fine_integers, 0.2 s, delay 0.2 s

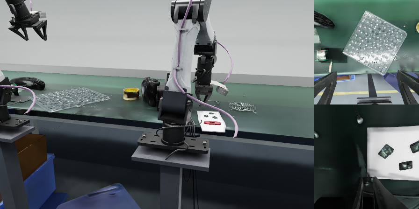R 347 -369 39, 8 0 -100, -99 -12 -8, 14. L 275 349 300, 46 -2 -89, -1 -100 2, 90. Camera -577 -409 337, 92 23 -32, 25 -97 0
34678,-36914,3923,-23129,20508,-942,1405,27465,34942,30040,30349,-122,7333,8960

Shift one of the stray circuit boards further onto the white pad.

33846,-37486,4446,-23038,20410,-1082,822,27464,34945,30044,30348,-122,7337,8960
